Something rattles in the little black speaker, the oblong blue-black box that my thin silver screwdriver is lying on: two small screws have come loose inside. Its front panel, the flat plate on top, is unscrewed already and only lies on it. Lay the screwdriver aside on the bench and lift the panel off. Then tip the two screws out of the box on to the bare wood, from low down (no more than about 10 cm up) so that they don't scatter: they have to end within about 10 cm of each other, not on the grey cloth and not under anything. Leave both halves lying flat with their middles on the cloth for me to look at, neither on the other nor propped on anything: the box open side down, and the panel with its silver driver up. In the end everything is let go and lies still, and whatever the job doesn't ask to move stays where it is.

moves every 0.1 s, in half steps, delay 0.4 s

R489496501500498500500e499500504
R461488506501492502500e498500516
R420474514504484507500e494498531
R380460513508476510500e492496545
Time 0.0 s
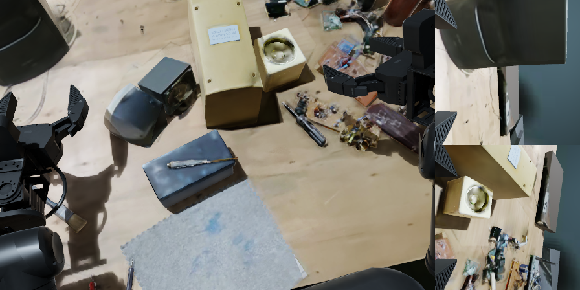C570 R556663355456559568584501554108e587654237 L413666340486529595599501515108e443659197

R348446509508468510500e488492561
R324436498508462510500e486486575
R308430482508458508500e484480583
R302430457509454506500e485472587
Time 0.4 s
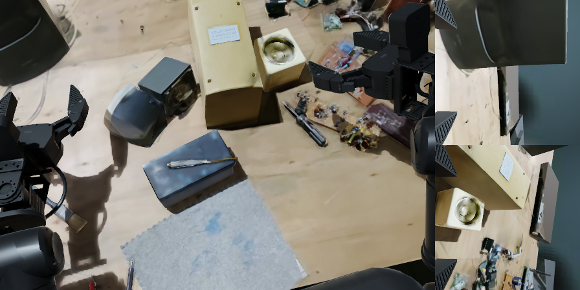C570 R544660356449556565580503560108e586654242 L413666340486529595599501515108e443659197

R306436436508452502500e484464591
R321448417507450496500e485454595
R340466401507450489500e485446595
R369488392505454483500e488438592
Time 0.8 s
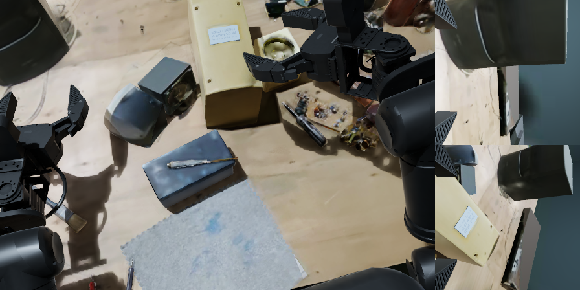C570 R508647353429549550560505580108e584650256 L413666340486529595599501515108e443659197

R402512389504458476500e489430588
R437532396504462470500e493424581
R469550409503466466500e495420573
R498560429504474464500e499418564
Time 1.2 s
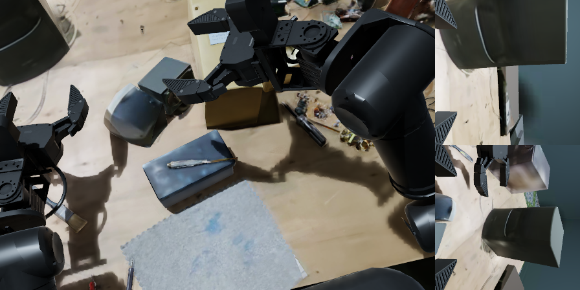C570 R472639334417550524528501596108e581641274 L413666340486529595599501515108e443659197

R527566447502482461500e504420555
R549568465502486461500e506422545
R560562483502492463500e510426538
R570556494501496465500e513430530
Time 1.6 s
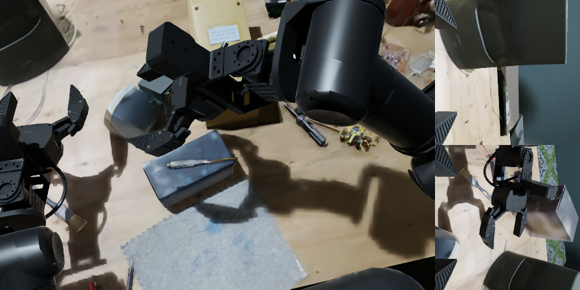C570 R460647312425567503502497600108e579627290 L413666340486529595599501515108e443659197

R571544505502500469500e513438522
R568534510503502474500e514448516
R557526511501502480500e511458511
R544518512500502485500e508468508
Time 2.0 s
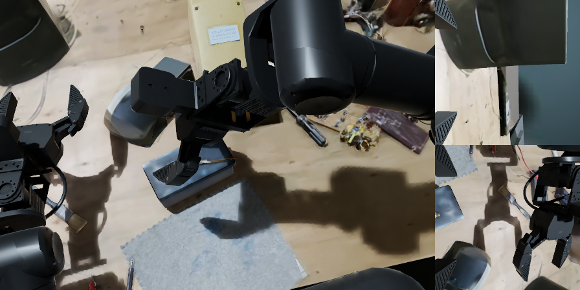C570 R470660304445584496492499600108e581612298 L413666340486529595599501515108e443659197

R527510509500504492500e505480503
R509502505e499492502
hold
hold
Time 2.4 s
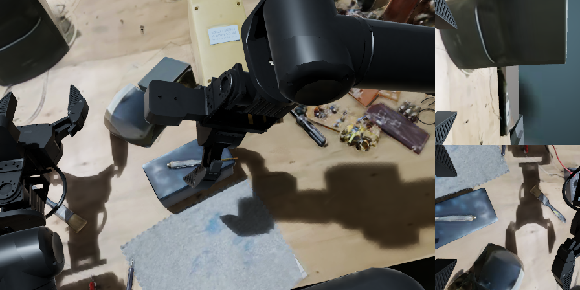C570 R482667304460592497492500600108e583603302 L413666340486529595599501515108e443659197

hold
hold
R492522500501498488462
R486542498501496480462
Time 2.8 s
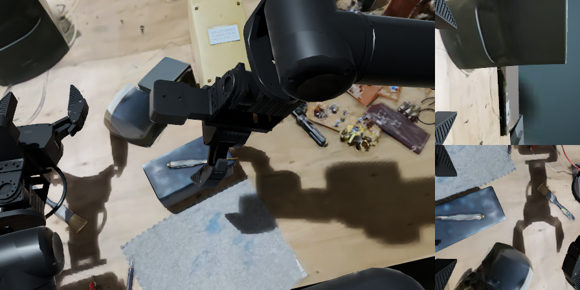C570 R485668305462593497494500600108e583601302 L413666340486529595599501515108e443659197

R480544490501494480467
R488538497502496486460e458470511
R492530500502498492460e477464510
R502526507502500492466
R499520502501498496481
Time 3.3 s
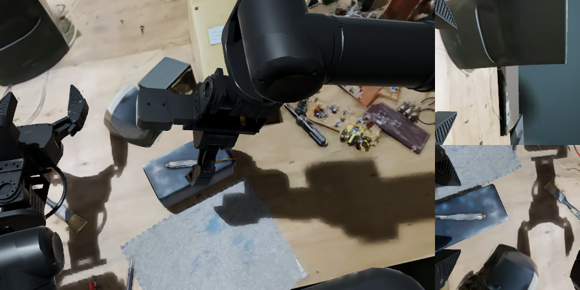C570 R483673305471596498492500600082e576601303 L413666340486529595599501515108e443659197

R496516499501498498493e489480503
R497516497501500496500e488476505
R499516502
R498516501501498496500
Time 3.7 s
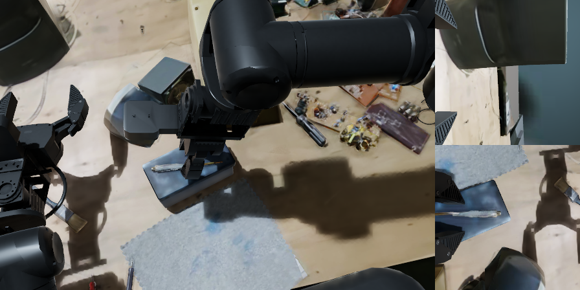C570 R482679305477597498491500600037e569597305 L413666340486529595599501515108e443659197

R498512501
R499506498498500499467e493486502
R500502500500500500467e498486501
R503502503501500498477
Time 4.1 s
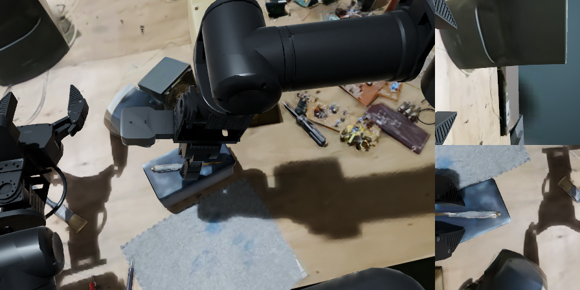C570 R481682304479598498491500600033e567594305 L413666340486529595599501515108e443659197

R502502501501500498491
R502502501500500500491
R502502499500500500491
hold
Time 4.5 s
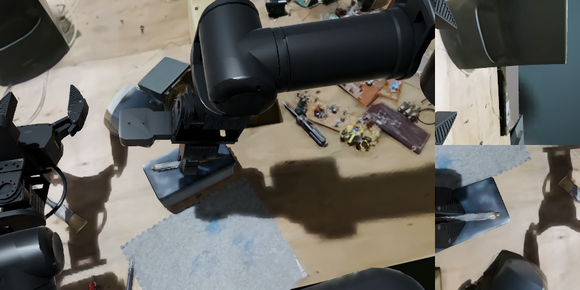C570 R481683304479598498490500600010e566593305 L413666340486529595599501515108e443659197

hold
hold
hold
R523474498
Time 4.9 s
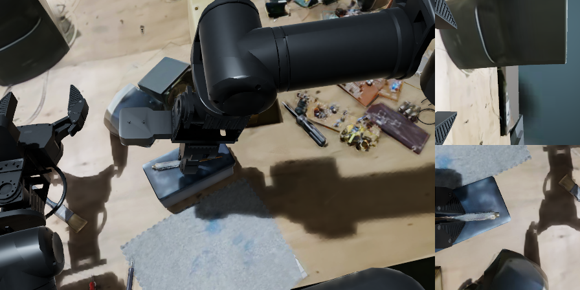C570 R481683305479598498491500600010e567592305 L413666340486529595599501515108e443659197

R544444499500502500491
R558454509502506501491
R566482509502506501491e567472497
R576502504500506500491e572476493
R575500508502506501491
R573500505500506500491
R569500504500506500491
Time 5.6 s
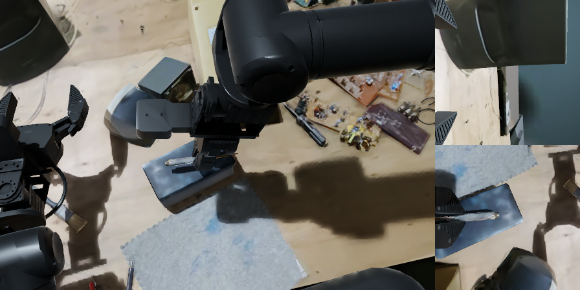C570 R490676304479598498493500600010e575589305 L413666340486529595599501515108e443659197

R572502503502506501491
R572502503502506501491
R572504501500506500491
R568514500500506500491
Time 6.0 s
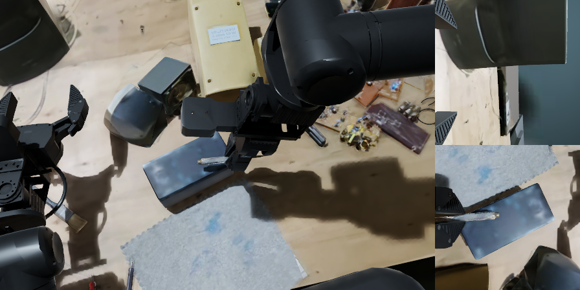C570 R505677305480598499497501600010e590587302 L413666340486529595599501515108e443659197

R568526500500506500491e562496463
R565530497498506499491e558498462
R548546500
R525562500
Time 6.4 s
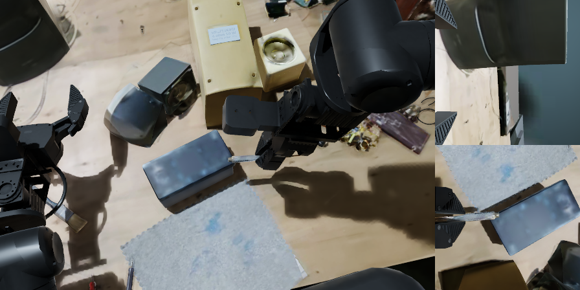C570 R520678305480598501501499600010e604586297 L413666340486529595599501515108e443659197

R521568491
R516542496
R507534498
R500534500
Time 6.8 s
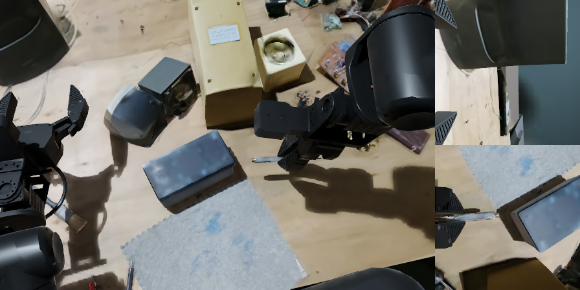C570 R530685306479598502504499600010e613587291 L413666340486529595599501515108e443659197

R501536496
R501530498
R500524500
R500520500
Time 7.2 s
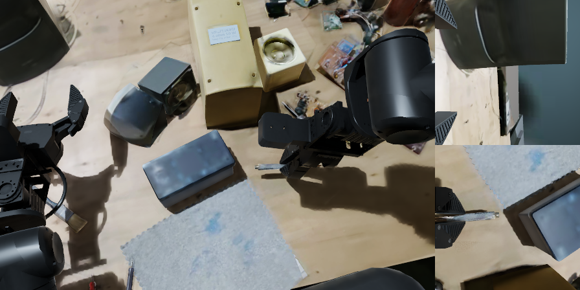C570 R532694306480598501504500600010e614591290 L413666340486529595599501515108e443659197

R499516502
R499516502
R500516500
R501516498
